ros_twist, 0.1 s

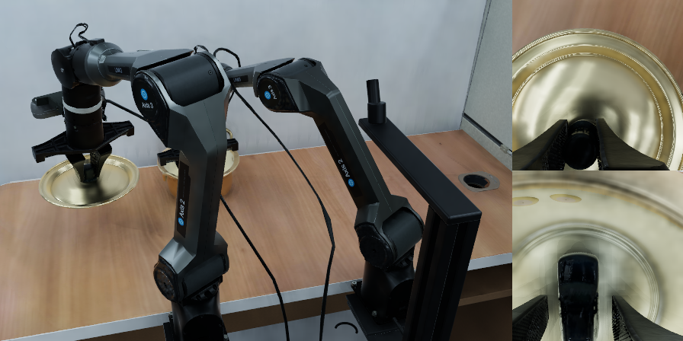R 391 87 17, 3 -1 -100, 14 -99 1, 49. L 260 296 150, 24 9 -97, 36 -93 1, 22. Camera -640 216 693, 82 -20 -53, -23 -97 1

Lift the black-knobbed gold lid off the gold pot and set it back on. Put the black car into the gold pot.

right_twist: {linear: {x: -0.020, y: -0.013, z: 0.118}, angular: {x: 0.11, y: -0.18, z: 0.00}}
right_gripper: {position: 0.050}
left_twist: {linear: {x: 0.000, y: 0.000, z: 0.000}, angular: {x: 0.00, y: 0.00, z: 0.00}}
left_gripper: {position: 0.011}
